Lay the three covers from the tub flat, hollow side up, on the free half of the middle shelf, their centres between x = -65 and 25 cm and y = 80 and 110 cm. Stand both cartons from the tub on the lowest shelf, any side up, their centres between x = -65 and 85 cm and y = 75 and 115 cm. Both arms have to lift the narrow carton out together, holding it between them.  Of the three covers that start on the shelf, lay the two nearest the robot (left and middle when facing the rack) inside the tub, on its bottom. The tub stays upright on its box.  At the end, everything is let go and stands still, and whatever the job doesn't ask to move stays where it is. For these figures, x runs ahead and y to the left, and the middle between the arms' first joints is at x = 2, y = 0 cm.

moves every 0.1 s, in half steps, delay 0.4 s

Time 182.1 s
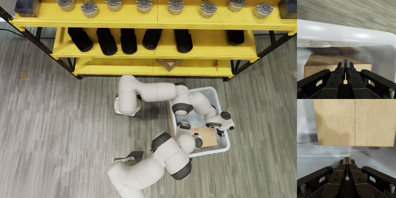C577 R575843243494600507511507401001e524684227 L653844252521591465516461409002e547725304

L515494510505510493498
L513494510505508495498
L507498507
L503500506
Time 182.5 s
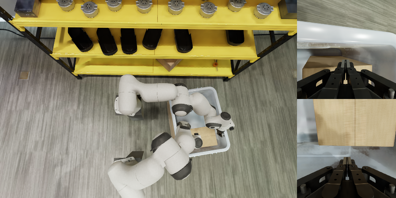C577 R575843243494600507511507401001e524684227 L654845252522591465515461409002e547727303

L499502504
hold
hold
hold
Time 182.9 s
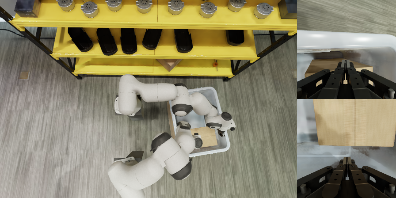C577 R575843243494600507511507401001e524684227 L656844252523591466510463408002e547727303

L499496496
L499496496
L500498498
hold
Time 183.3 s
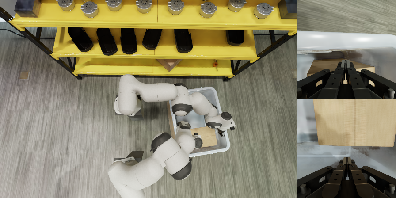C577 R575843243494600507511507401001e524684227 L656844253523591466510464407002e547728304

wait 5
R499508496497498504499 L498508500499500506498
R497518492497496508499 L500516502498500512498
R497532492497496508499 L502528502497500510498
R497544494497496508499 L510538501497498506498
R501558494497496506499 L510556497
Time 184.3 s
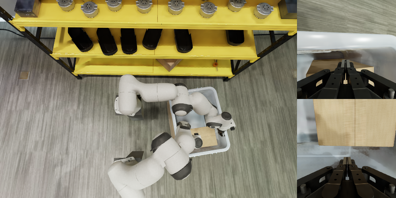C577 R575843243494600507511507401001e524684228 L656844253523591466510463408002e547728304

R502568498 L509568495
R506576501 L507566491
R510578503 L508558487
R512572504 L508544485
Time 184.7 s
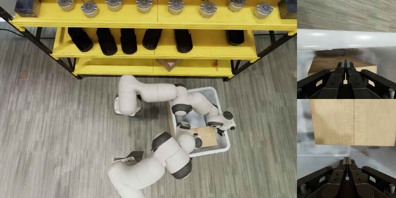C577 R574846242492600506512507401001e526687228 L655847254518592466511464408002e547732304

R514554504 L508526485
R514538504 L510516485
R511528506 L508512485
R513516506 L504510484
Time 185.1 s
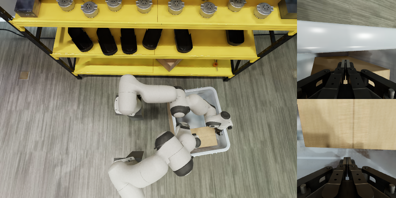C577 R573855241490599505513506401001e529694229 L654857255517592466512463408002e546741302

R515510506 L500508484
R519506507503500492499 L489508480497504506498
R522506505504500486499 L482508481496508514498
R520506505502502484499 L478506481495510520498
